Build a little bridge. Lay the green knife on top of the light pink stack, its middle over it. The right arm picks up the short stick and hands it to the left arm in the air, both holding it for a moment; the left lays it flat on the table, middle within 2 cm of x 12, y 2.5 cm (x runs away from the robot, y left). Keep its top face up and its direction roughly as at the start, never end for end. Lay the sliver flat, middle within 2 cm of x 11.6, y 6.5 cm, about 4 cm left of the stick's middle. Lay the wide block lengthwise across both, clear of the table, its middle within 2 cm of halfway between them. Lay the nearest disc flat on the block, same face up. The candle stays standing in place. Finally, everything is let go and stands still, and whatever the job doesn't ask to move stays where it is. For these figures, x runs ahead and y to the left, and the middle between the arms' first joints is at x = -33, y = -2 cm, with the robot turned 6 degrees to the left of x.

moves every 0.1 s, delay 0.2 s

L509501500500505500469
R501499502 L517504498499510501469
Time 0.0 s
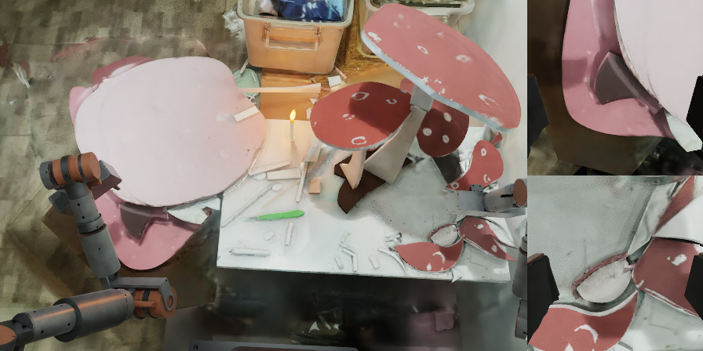C565 R632768354505597525600497491072e647749282 L401767364502597526579483559071e430748294

R501499503 L536506498500519502487
R500499502 L551508498500526503500e495511484
Re509496501 L559509498499530503500e490512486
Re512495501 L559510497500531504500
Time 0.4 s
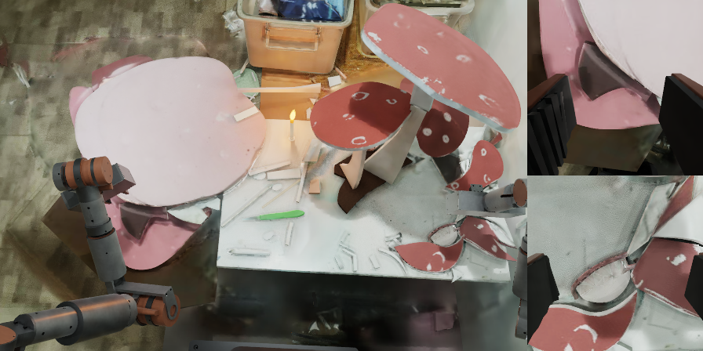C565 R632768354505597525600497491072e647749282 L413767365506596527590483540042e431748291

R502500501 L561509498500532504500
L562509497499532504500e488504501
R491502496500498500460 L562509498500531503500e482503508
R483503491499496500460 L558510497500532504500
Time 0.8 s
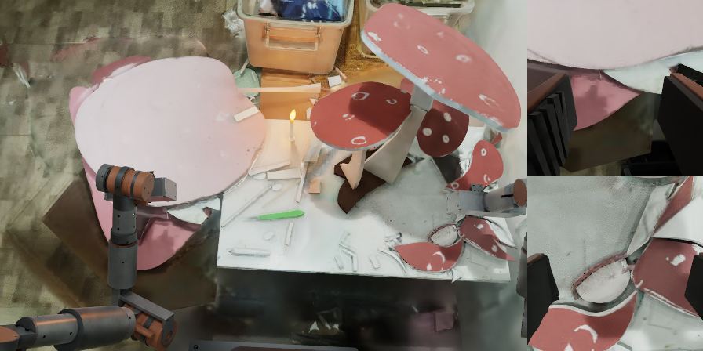C565 R632768355505597525600497491072e649748282 L444769364516596524598487488041e430751288

R467507483498493500476e500502496 L560510497500532504500
R455510477498490500491e496503494 L560509498501531504500e492492522
R448512472498488500500 L560509498500532504500e490488529
R445513470498487501500 L556510499500532505500
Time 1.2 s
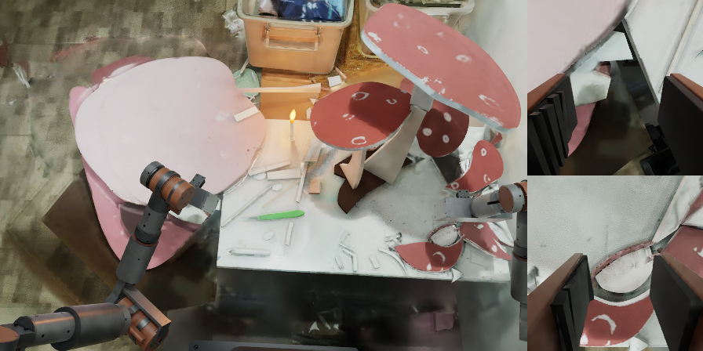C565 R619771349502597524600497501030e646750280 L472772362522596517582491443041e429749294

R444513470497487501500 L558509499501531505500
R444513470497488500500e484503499 L559509498501531504500e510474533
R445513471498488500500e486502500 L557509498500531504500e511469536
R449513472498488500500 L553509499501530505500
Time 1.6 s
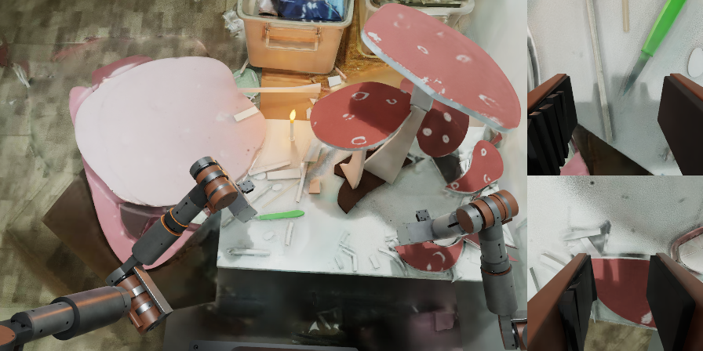C565 R595776337498598519598498520029e637753278 L500775360524597508546496411041e432740306

R462520479498491500500 L537518501501520504500
R476527486498494500500 L522527499500512503500e506484513
R491525492e509501492 L506528498499506502500e494492511
R498522495e514500494 L495523500
